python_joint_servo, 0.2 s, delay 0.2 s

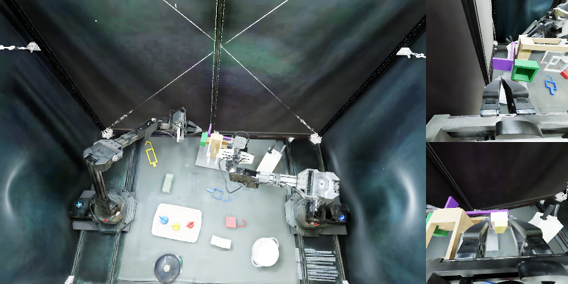R joints -15 11 10 -63 77 109, 279 -116 212, 86 -16 -49, -19 -98 -1, 36. L joints 62 20 13 -93 55 119, 370 65 179, 4 -96 -26, -100 -4 1, 0. Camera -205 21 1227, 44 -2 -90, 1 -100 3
right.servo_j([-0.254, 0.187, 0.171, -1.099, 1.345, 1.895])
right.gripper.move(0.036)
left.servo_j([1.081, 0.348, 0.234, -1.626, 0.958, 2.083])
left.gripper.move(0.000)

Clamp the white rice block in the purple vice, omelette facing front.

right.servo_j([-0.262, 0.192, 0.173, -1.095, 1.338, 1.885])
right.gripper.move(0.048)
left.servo_j([1.112, 0.332, 0.241, -1.625, 0.955, 2.084])
left.gripper.move(0.054)
